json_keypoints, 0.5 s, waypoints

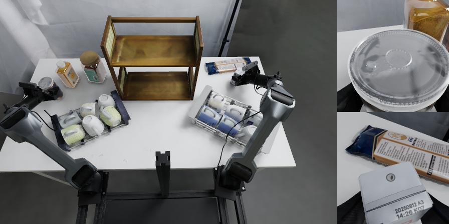R 537 -433 64, 70 41 -59, 51 -86 0, 55. L 460 581 81, 90 -21 -38, -23 -97 0, 70. Camera -162 -22 900, 49 -2 -87, -2 -100 0
{"right": {"points": [453.5, -482.5, 134.7, 518.0, -400.9, 64.1, 556.3, -465.3, 64.4]}, "left": {"points": [352.4, 606.9, 126.8, 449.8, 537.3, 81.0, 470.6, 625.3, 80.6]}}

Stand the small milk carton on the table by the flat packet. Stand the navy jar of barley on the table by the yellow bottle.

{"right": {"points": [454.2, -482.7, 134.2, 512.1, -390.7, 63.1, 563.3, -476.2, 63.9]}, "left": {"points": [351.7, 606.1, 126.1, 446.5, 524.3, 80.7, 473.1, 636.6, 80.5]}}
